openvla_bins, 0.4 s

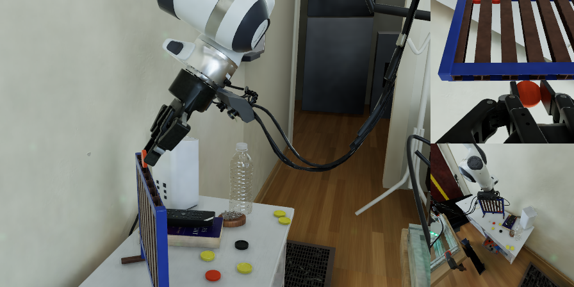R -117 22 767, -55 83 8, 29 28 -91, 30. Camera 524, 0 -95 -30

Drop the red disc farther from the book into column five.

128 131 129 128 128 128 1
